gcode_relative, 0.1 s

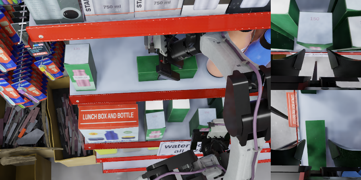R 435 -90 55, 11 71 -69, 99 -9 6, 87. L 251 -264 -208, 87 -5 -49, -7 -100 -2, 86. Camera 18 32 884, 38 -4 -93, -11 -99 0

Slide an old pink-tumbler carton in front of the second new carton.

T1 G91 G1 X0.4 Y0.0 Z0.0
T2 G91 G1 X1.1 Y-0.3 Z-1.1 A0.1 B-0.4 C0.1 S87.0
